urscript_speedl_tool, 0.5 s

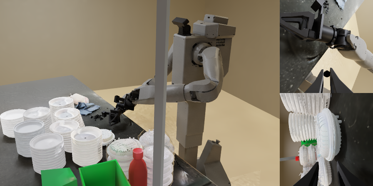R -203 837 1679, -32 23 -92, 7 97 22, 29. L -92 711 1688, -32 62 72, 12 -73 67, 10. Base. Camera 902, 0 34 94, 100 0 0

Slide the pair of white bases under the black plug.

speedl(in_tool([0.000, 0.042, 0.061, 0.02, 0.00, 0.03]), a=5) # right
rq_move(172) # right
speedl(in_tool([0.000, 0.000, 0.000, 0.00, 0.00, 0.00]), a=5) # left
rq_move(239) # left
set_base([0.000, 0.000, 0.000])
